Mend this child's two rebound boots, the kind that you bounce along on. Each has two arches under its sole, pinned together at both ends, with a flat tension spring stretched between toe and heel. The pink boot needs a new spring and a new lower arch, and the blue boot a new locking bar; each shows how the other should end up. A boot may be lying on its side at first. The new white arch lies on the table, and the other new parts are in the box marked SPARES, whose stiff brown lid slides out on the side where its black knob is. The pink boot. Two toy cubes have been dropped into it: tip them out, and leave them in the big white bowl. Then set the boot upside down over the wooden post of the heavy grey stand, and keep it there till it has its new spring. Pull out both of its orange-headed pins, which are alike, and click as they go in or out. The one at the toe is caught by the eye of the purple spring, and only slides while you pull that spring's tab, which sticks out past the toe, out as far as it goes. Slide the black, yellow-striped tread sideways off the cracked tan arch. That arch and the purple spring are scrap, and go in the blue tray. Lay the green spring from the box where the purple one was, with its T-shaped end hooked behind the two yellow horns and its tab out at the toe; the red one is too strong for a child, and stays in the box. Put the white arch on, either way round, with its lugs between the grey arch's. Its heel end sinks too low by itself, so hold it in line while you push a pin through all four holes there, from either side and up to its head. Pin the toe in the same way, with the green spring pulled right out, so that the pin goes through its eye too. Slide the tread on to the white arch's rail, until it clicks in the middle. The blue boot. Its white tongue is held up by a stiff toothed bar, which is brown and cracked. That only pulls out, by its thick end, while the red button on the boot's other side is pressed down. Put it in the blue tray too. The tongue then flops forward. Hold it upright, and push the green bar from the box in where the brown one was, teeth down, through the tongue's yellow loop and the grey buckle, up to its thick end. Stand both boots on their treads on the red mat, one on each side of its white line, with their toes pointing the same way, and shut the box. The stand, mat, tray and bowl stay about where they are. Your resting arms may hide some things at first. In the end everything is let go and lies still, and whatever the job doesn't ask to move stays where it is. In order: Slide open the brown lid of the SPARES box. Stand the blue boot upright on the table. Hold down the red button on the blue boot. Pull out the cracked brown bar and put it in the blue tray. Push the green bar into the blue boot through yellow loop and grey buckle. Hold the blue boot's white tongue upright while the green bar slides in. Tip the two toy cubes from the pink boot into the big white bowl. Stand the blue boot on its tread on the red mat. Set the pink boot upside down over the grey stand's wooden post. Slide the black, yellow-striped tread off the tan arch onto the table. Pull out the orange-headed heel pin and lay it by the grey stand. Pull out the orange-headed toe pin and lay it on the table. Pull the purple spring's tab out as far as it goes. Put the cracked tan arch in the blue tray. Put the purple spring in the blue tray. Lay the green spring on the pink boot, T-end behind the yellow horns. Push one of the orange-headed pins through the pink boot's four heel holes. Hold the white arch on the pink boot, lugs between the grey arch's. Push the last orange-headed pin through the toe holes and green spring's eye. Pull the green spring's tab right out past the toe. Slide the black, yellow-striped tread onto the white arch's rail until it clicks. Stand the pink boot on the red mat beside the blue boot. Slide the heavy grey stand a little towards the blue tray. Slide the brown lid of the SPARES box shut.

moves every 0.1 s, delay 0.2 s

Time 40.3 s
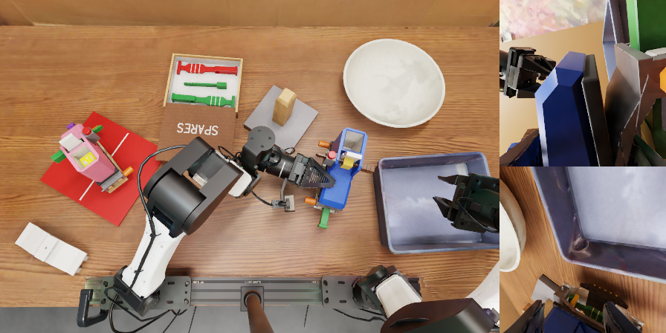C572 R598661294485587547485545412039 L553679301591504458504598519046

L496506503
L496506503500500499490
L496505503
L497506501
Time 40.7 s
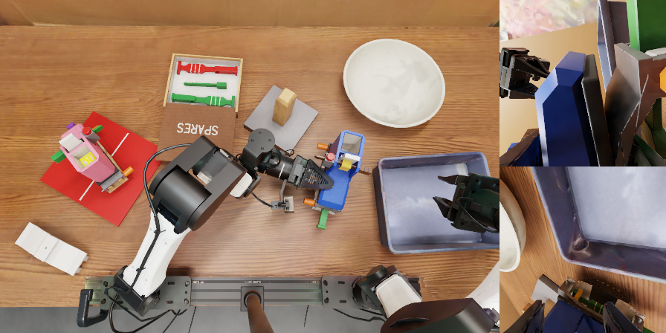C572 R598661294485587547485545412039 L553682301591504458504598518046

L498505500499501500490
L499504500
L499502500
hold
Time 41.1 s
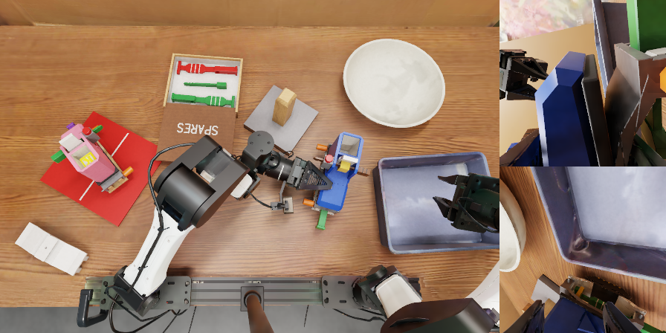C572 R598661294485587547485545412039 L553685301591504458505598519046

L498498501
L498498501
L498499501
L498499500
hold
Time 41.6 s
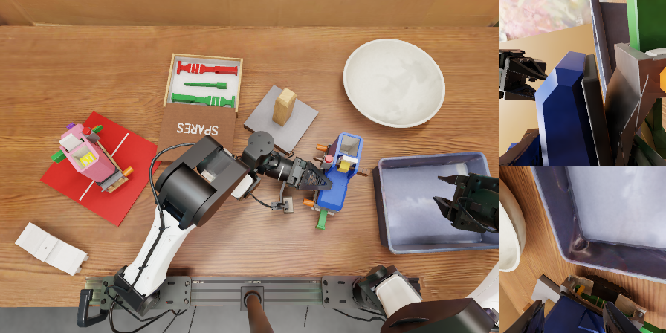C572 R598661294485587547485545412039 L553685301591504458505598519046

hold
hold
hold
hold
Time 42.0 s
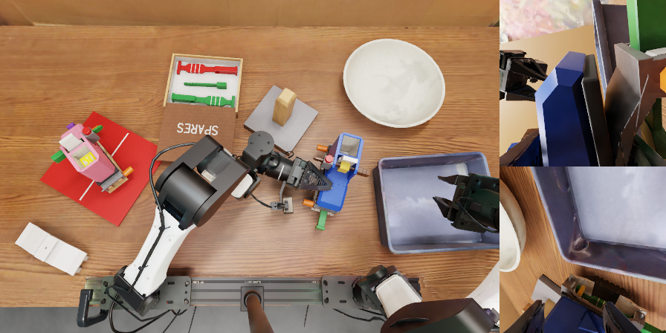C572 R598661294485587547485545412039 L553685301590503457505598518046

hold
hold
hold
hold
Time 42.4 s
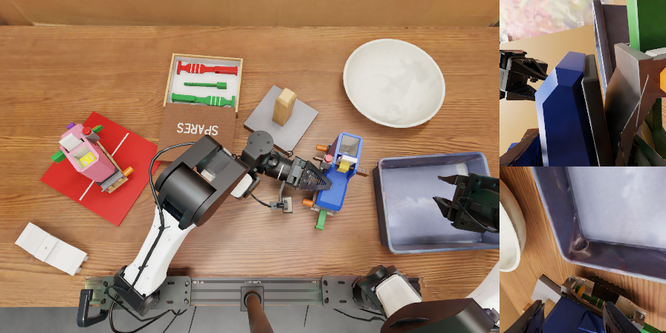C572 R598661294485587547485545412039 L553685301590503457505598518046

L500500500501500500528
L500500500501500500528
L500500500500500500523
L499503498
L499504498
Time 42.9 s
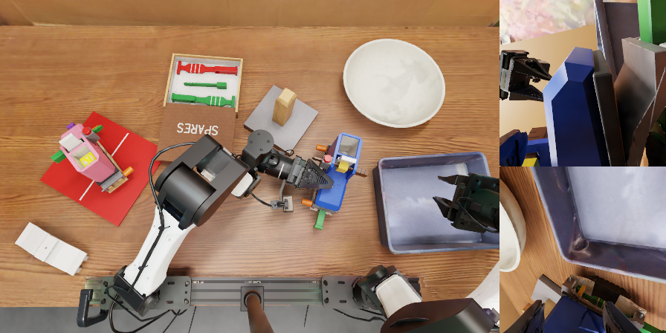C572 R598661294485587547485545412039 L553684302590503457506598520072

L499504498
R494500502498500502500 L496513496496500503500
R487499505496500504500 L494521493493500505500
R481498506493500506500 L493521494493500505500
R480496507491502507500 L492520494493501505500
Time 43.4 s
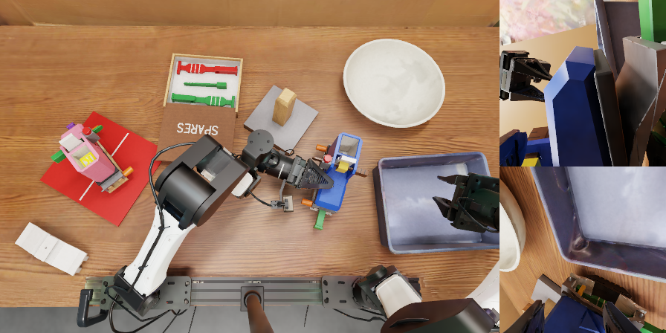C572 R597661294484587547485545412039 L553684302590503457507598520072

R477495508489503509500 L489509497496501503506
R473494508487504511500 L485498499499501501506
R468493510487504513500 L477499502
R465491511487504514500 L471500505
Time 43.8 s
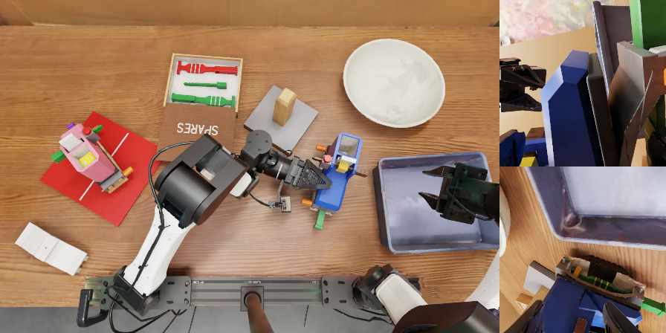C572 R589659296475589538483534408039 L551685301590503456506598519076

R465492511486504514500 L470494508496499501487
R464493511485504515500 L471487508495498502487
R469495509486504513500 L477474508492494502493
R473497508488503511500 L483462509491490501500
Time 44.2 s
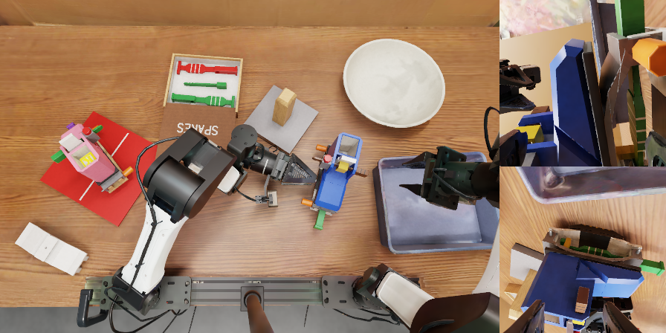C572 R578656300462589524479517404039 L543685306591503459504599517068

R477498506490503508500 L488459510490488501500
R483498505493502506500 L492471509491490501500
R487501501496502504500 L490479511490487501500
R490504498498501503500 L488486511488486502500
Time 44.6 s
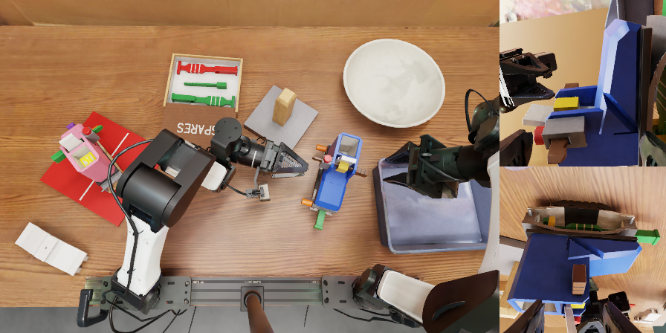C572 R569656302453588512477501403039 L537672309594501466503599512065

R490507496 L487486511488485501500
R491507495498500502500 L492487510492489501500
R492506497 L500496506493493501500
R494504499501500501500 L505503503494495501500
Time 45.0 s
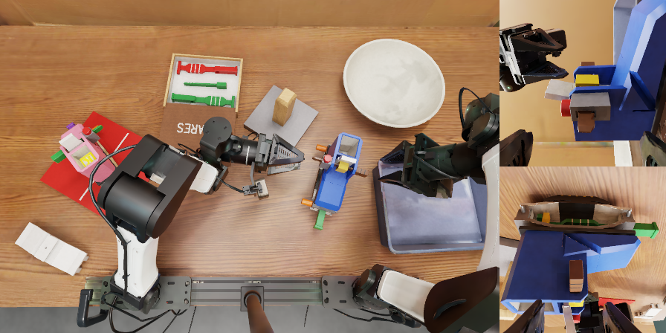C572 R568656302453587511476498403039 L534669312597500476501600505065

R496505500 L508506501495496501500
R496505499 L509508501495497502500
R495505499501501501500 L510509499496497502500
R495505499 L509509499496498501500
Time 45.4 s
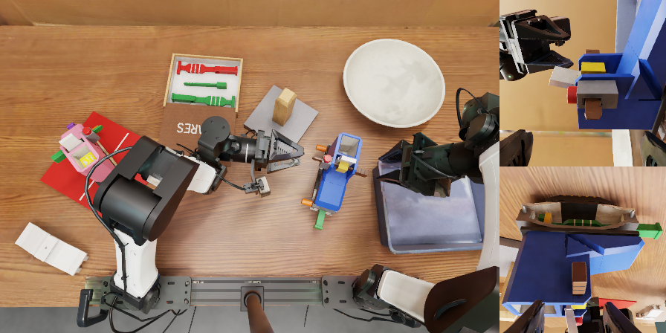C572 R568657303453588511475500403039 L534668314598500481500600502065

R495504496 L509506500497499501500
R494503495 L509504500498500501500
R494503495 L508504500
R494503496 L507504501
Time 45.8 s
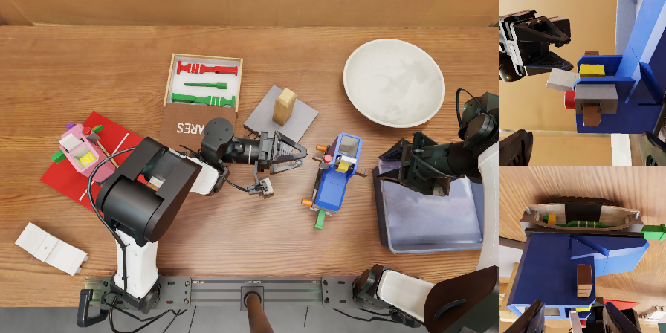C572 R568657304454588513474501403039 L536669313598500481500600502065

R496501497 L505505501
R497501499 L505504501
L505505501
L505504501
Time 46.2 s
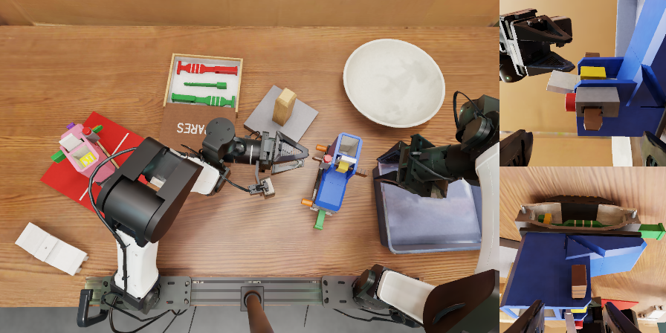C572 R567658303453587512474500403039 L536668313598500481500600502065

L505504501
L503504502
L501503501
hold
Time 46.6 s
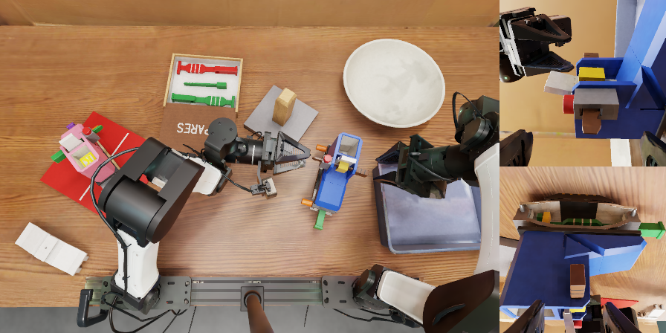C572 R567658303452587513474500403039 L537669313598500481500600501065

hold
hold
R496504499501501500500 L503500500501500500500
R492509497502503501500 L507500500
R489514498501503501500 L512500500
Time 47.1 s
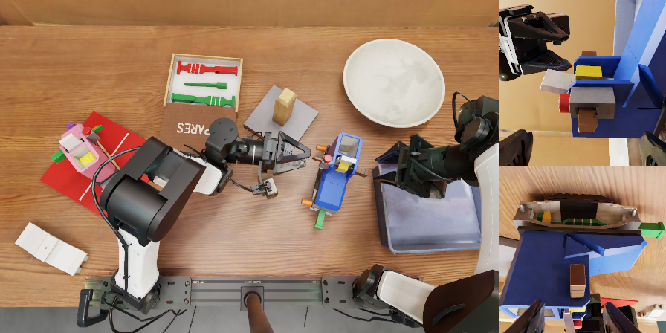C572 R567658303453587513475501403039 L537669313598501481499600500065

R488516499500503501500 L514500500
R490515501 L512500500
R493512500499502500500 L511499500
R496508501 L511499500
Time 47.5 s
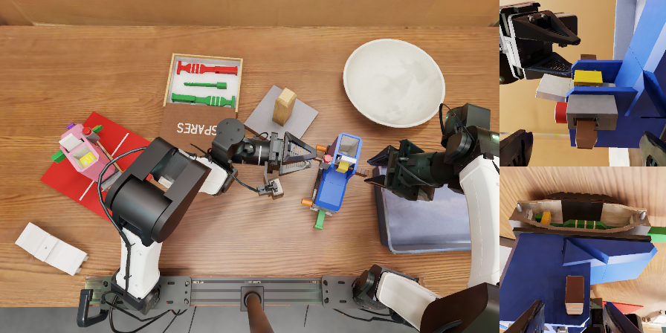C572 R563663303453587517474504404039 L541669313598501481499600500065

R497506501 L511500500
R498506502500500500500 L510500500500500500500
R499505501 L508500501
R500504500 L507500500
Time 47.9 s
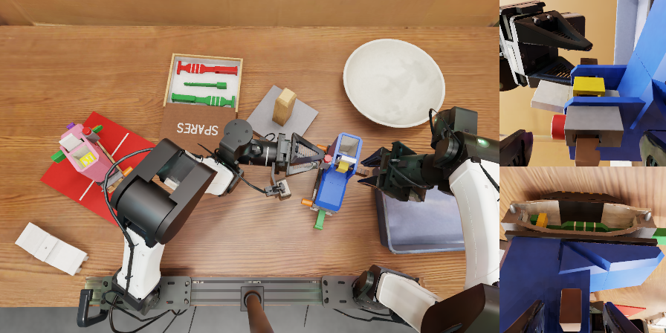C572 R561666304453587517473505404039 L545669312598501481499600500065

R500502500 L507499499500501500500
L507500498
L505499499
L503500500
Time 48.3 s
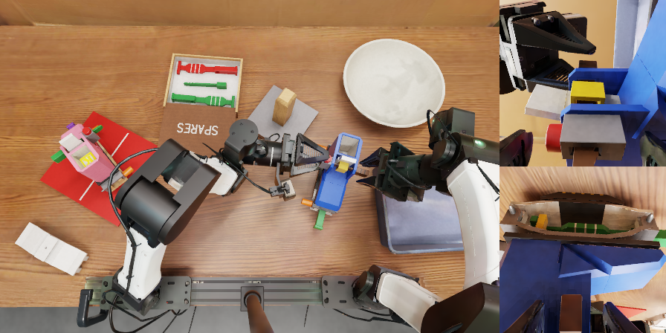C572 R561667304453587518473505404039 L547669312598501480499600500065

hold
hold
hold
R501501500499500499495 L500500500500500500495
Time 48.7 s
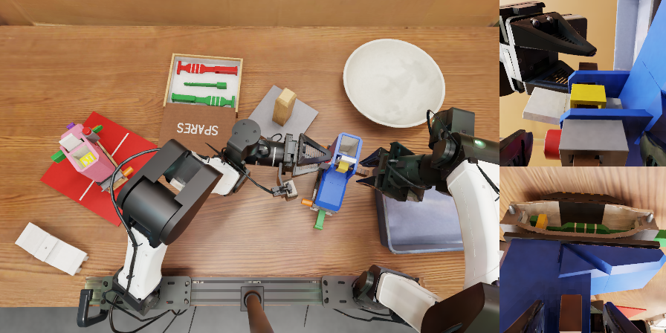C572 R561667304453587518473505404039 L548669312598501480499600500065

R501501500499500499495 L500500500500500500495
R501501500500500499495 L500500500500500500495
R501501500500500499495 L500500500500500500495
R501501500500500499495 L500500500500500500495
R501501500500500499495 L500500500500500500495
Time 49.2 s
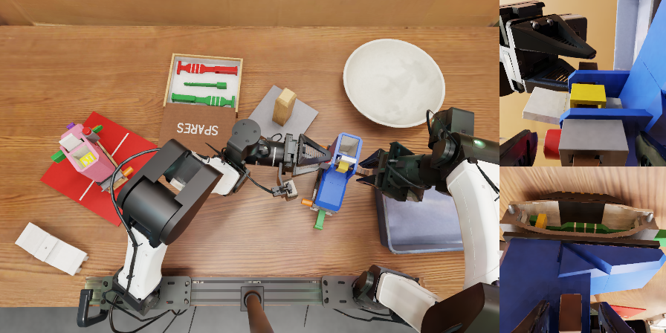C572 R561667304453587517473505404032 L548669312598501480499600500058

R501501500500500499495 L500500500500500500495
R501501500500500500495 L500500500500500500495
R501501500500500500495 L500500500500500500495
R501501500499500500495 L500500500500500500495
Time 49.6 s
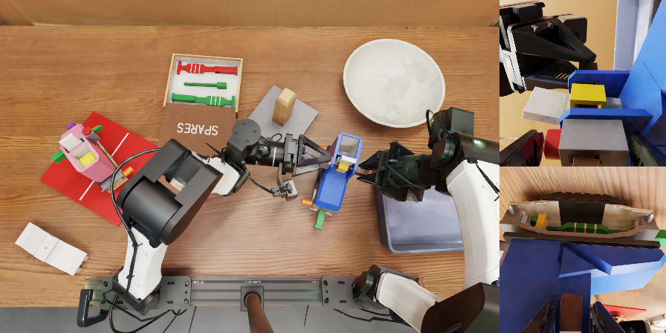C572 R561667304453587517473505404025 L548669312598501480499600500050

R501501500499500500495 L500500500500500500495
R501501500500500500495 L500500500500500500495
R501499500500500500495
R501499500500500500495
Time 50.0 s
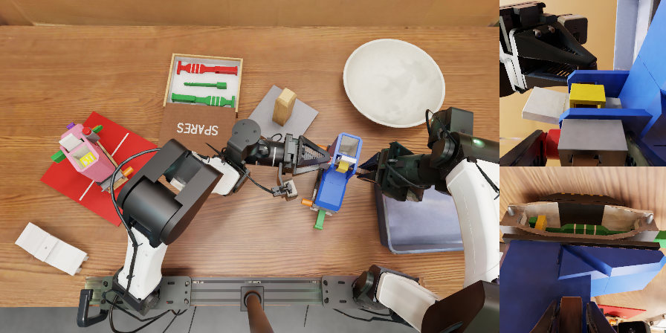C572 R561667304453587517473504404017 L548670312598501480499600500043

R501499500500500500495
R500499500500500500495
R500499500500500500495
R500499500500500500495
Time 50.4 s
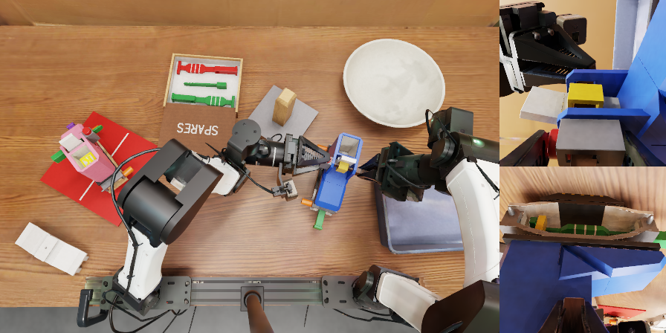C572 R561667304453587517473504404012 L548670312598501480499600500042

R500499500500500500508
hold
R502500501501500502500
R504501502501500505500
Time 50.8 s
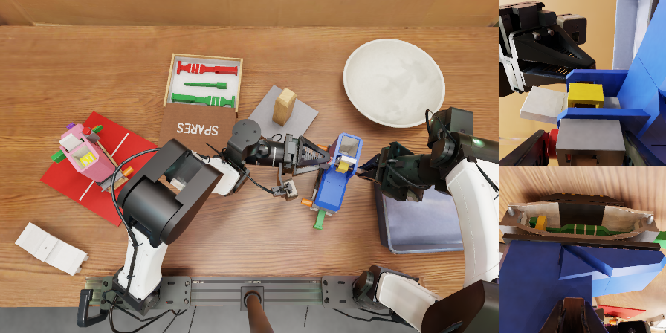C572 R561667304453587517473504404012 L548670312598501480499600500042

R508500504502500502500 L496499505500498500500
R513498505503500498500 L492499511500497500500
R515498504502500496500 L494500506
R516498503502500496500 L497500502500499500500
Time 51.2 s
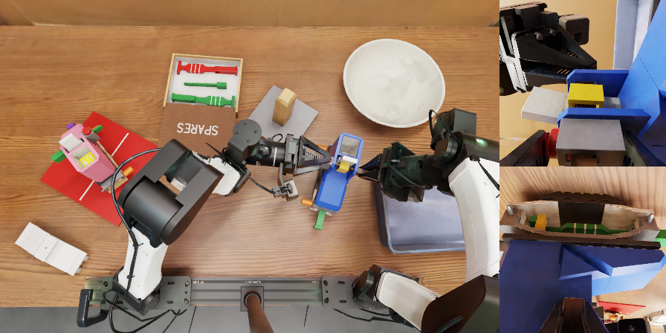C572 R562667304451585517473504404012 L549670312598501480499600500042

R516497504503500497500 L497500502
R516496504504500499500 L497500502
R519495503504500499500 L498500500500500500500
R521495502504499499500 L500500498
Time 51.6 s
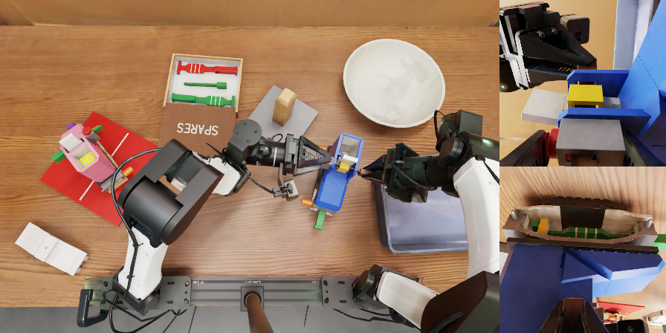C572 R564667304450585518473504404012 L549670312598501480499600500042

R523495502504498498500 L500500497499501500500
R524495502505498498500 L500500497
R529496500504498496500 L499500498
R533497498504497494500 L499500498
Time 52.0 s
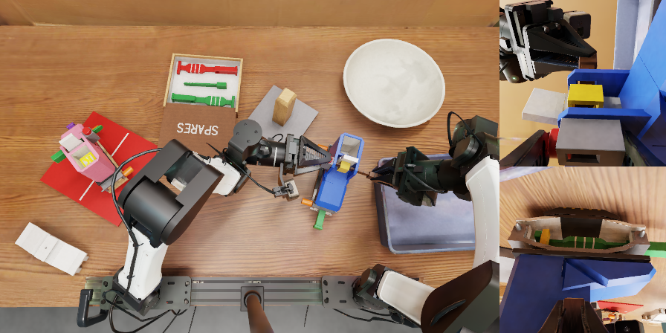C572 R569667302449584518472504404012 L549670312598501480499600500042

R534498498504497495500 L499500498
R531498498504497496500 L499500498
R525497499504497496500 L499500498
R521496500504497496500 L499500498
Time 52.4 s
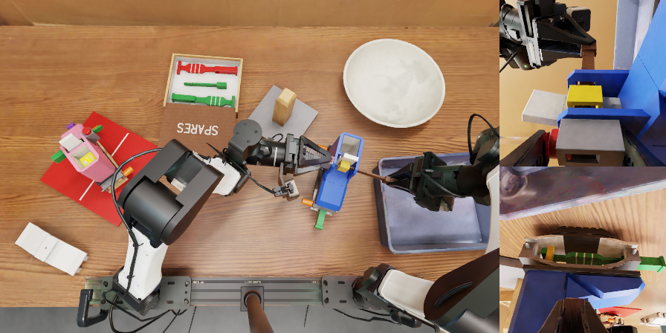C572 R578668299451585518472504404012 L549670312598501480499600499042

R519496501503498497500 L499500498
R518497501502499497500
R516497501502499498500
R514496501502499498500
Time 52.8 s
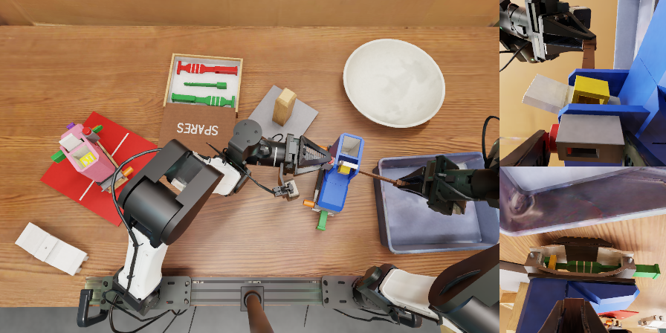C572 R583668298451585518473505404012 L549669312598501480499600499041

R510496501502499498500
R507497499
R507497497501500500500
R506497497
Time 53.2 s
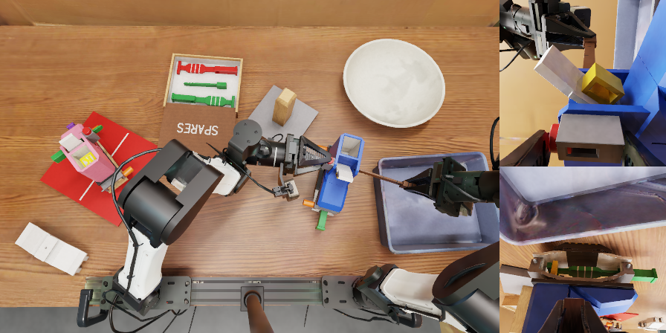C572 R586668297452586518473505404012 L549670312598501480499600499041

R505497499
R503497501
R503497501
R503497502
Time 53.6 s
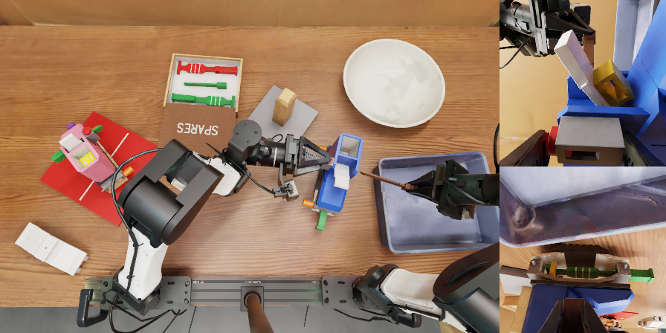C572 R587668296451585518472504404012 L549670311598501480499600499041

R503497502
R503498502
R502498501
hold
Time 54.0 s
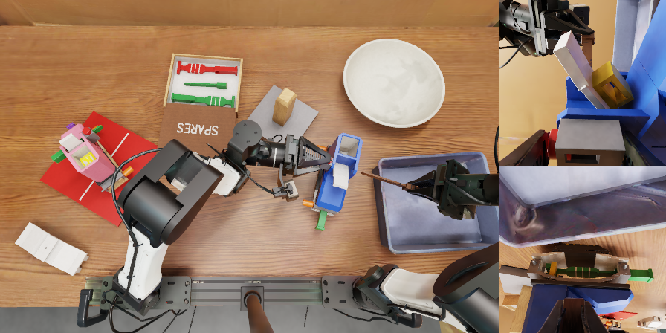C572 R587667296451585518473505404012 L549670311598501480498600498041

hold
hold
hold
hold
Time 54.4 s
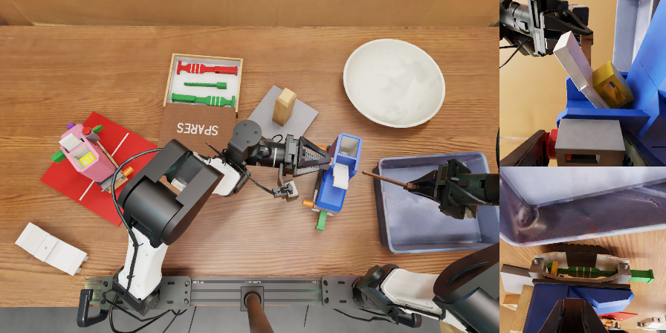C572 R588667296452586519473506404012 L549670311598501480498600498041

R500500501499500500490 L500499500501500500523
L500499500501500500523
L500500500501500500511
hold
hold
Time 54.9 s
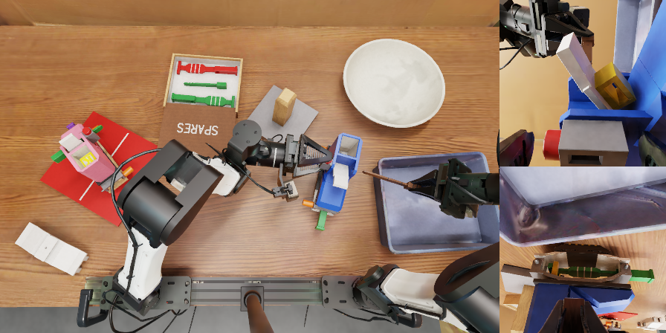C572 R588667296452586519473506404011 L549669311598501480499600499064

hold
R504503500 L491496503
R508506501499502500490 L482491505502498499500
R514510503 L475491505
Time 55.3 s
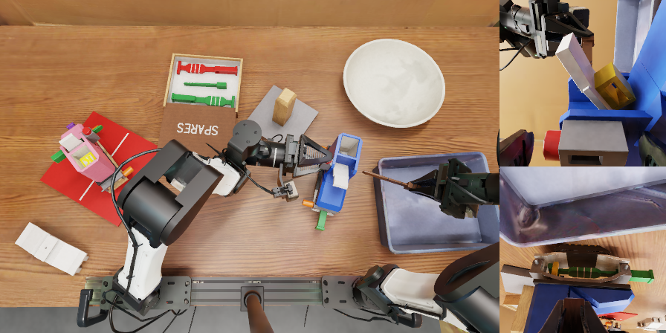C572 R588667296452586518473505404011 L549669311598501479499600499064

R519512505500503499490 L473495506
R524515506500504499490 L471499509501497501500
R527517507500504499490 L469501512500495503500
R530518508500504499490 L469503520497490506500
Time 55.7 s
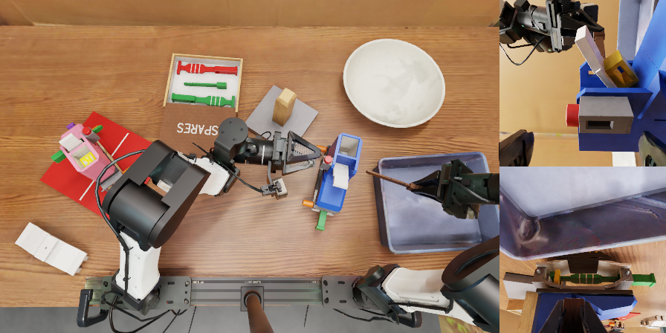C572 R592670297451585517470502405011 L541667313598501482499600500064

R530519508500503498490 L471505526495485509500
R531519508500503498490 L473502533495482510460
R530520507499504498490 L474499540496479510460
R521514504 L482496533500484506481
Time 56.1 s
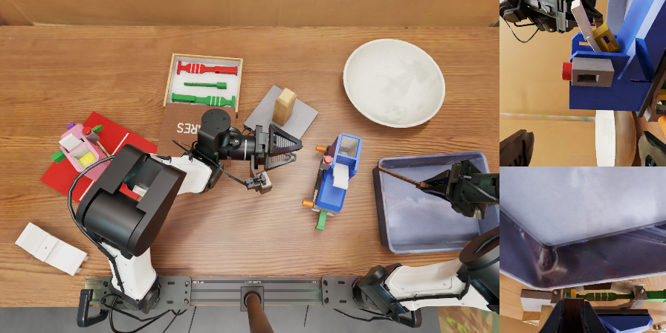C572 R601676299451585519464500407011 L531669318599509491490599492054

R516516503500502499490 L482498532499484507500
R516520505500502499490 L479501533495483509500
R510532501499502501490 L473500539495481510500
R501538496498501502490 L471495543496480510500
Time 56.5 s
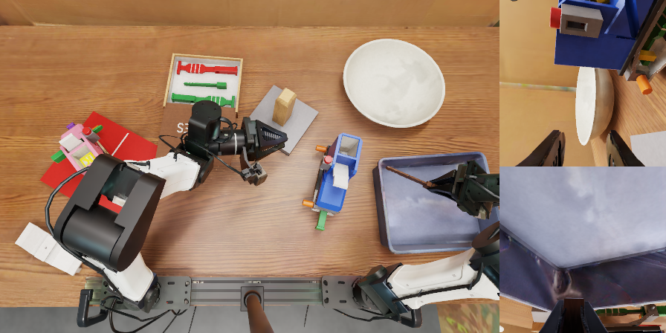C572 R607682301453586519461500408011 L524672325598520506481596480024

R495540493498501503490 L470496543496480511500
R491541490497501504490 L470496542495480512500
R496532494499500502490 L470495542494479511500
R500521497500500500490 L469495542494479511500
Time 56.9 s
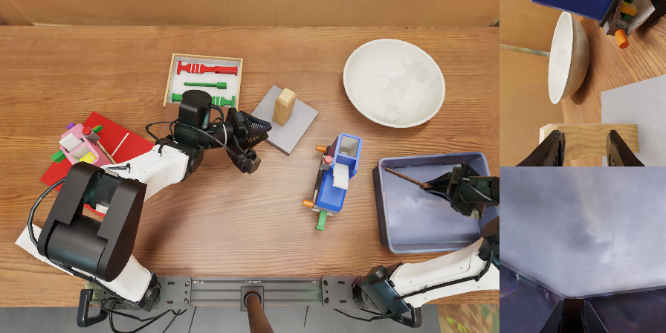C572 R610693302454586521461501408011 L514676333592535520474589463024

R499511497 L469499541493479511500
R497508495 L468503541491479512500
R495507494 L467507541490478512500
R495507494 L466513541489478513500
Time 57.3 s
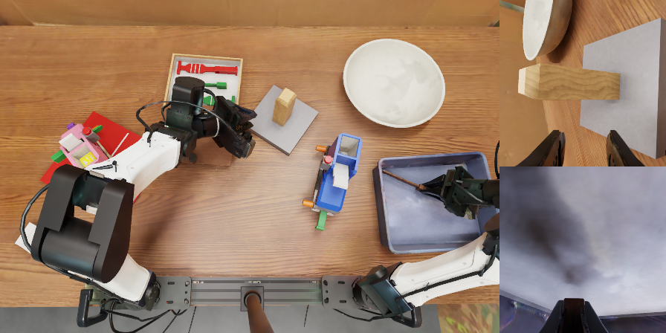C572 R611698303455587521461502408011 L505678341581551531469580448024

R495507494 L466517539488478513500
R495507494 L465518538488478513500
R495506494 L465514538489478512500
R497504496 L464512539489477512500
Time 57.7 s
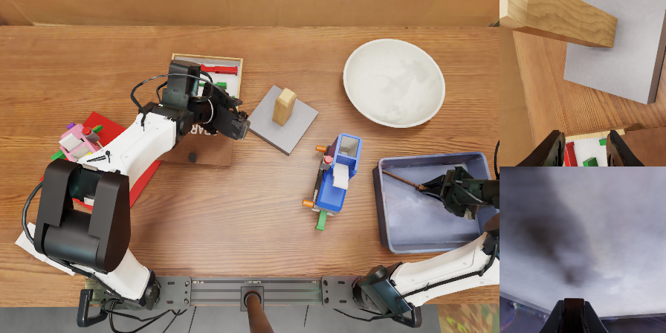C572 R611698303455587521461502408011 L495680349566566537470568433024

R498502498 L464512538489477513500
L464513538490478513500
L464513537490478513500
L463513536490478513500
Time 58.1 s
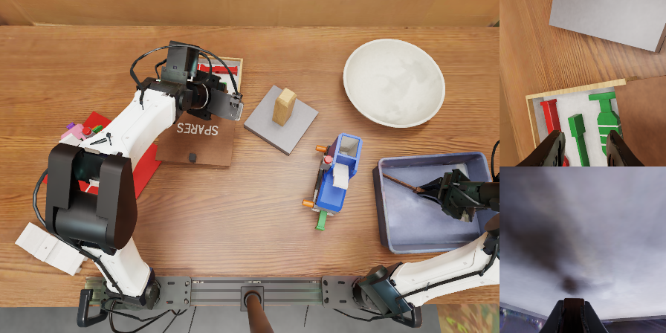C572 R610699302454586520460501408011 L486682358548579539475555420024

L463514536490477513500
L464514535491478513500
L473512527494483509500
L476514525494484509500
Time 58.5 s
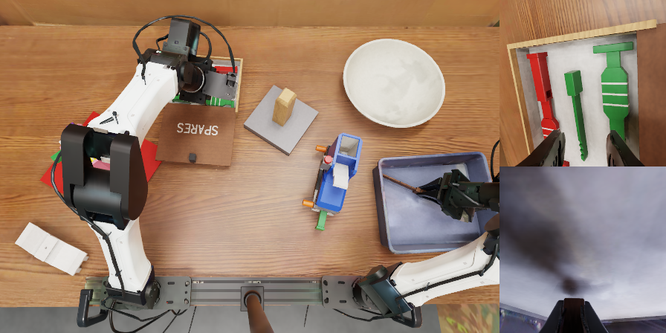C572 R610699302454586520461501408011 L477684366529589535484541410024

L478515522492486509500
L481515522494487508500
L486519515496491505500
L490520510497494503500
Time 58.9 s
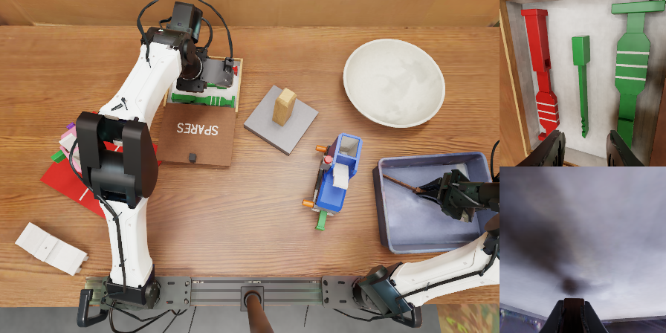C572 R610699302454586520461501408011 L471686371516594530492532406024

L493520506497496502500
L495520506497497501500
L495517505497497501500
L497515507498498501500
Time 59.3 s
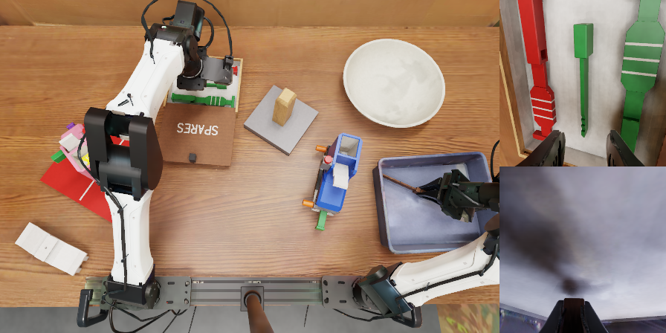C572 R610699302454586520461501408011 L470688372512595529494529405024

L500512510500499500500
L502511511
L502512511
L502512510
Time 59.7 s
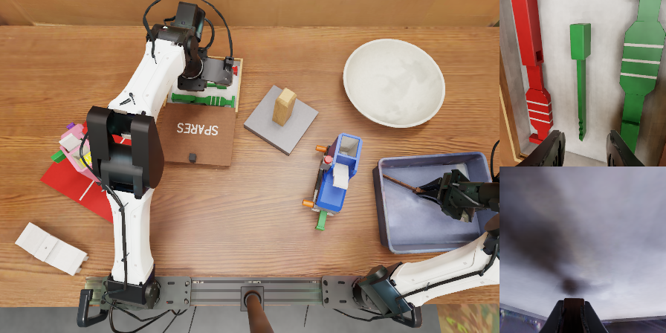C572 R610699302454586520461501408011 L470690373512595528494529404024

L501512507
L501511506
L500511506
L500510504
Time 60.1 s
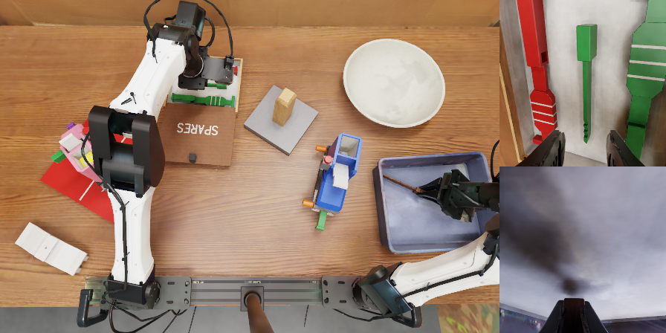C572 R610699302454586520461501408011 L470690374512595528494529405024

L499507502
L499502501
L500498501
hold
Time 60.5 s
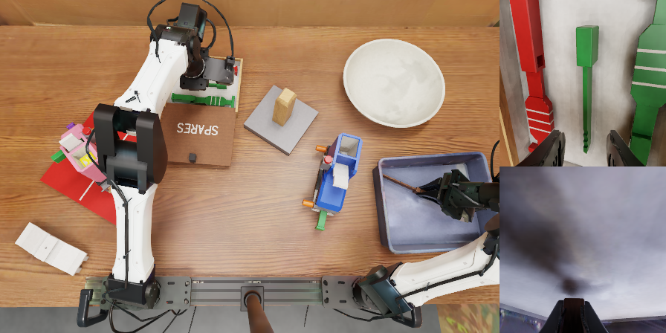C572 R610699302454586520461501408011 L470693375512595527495528404024

hold
hold
hold
hold
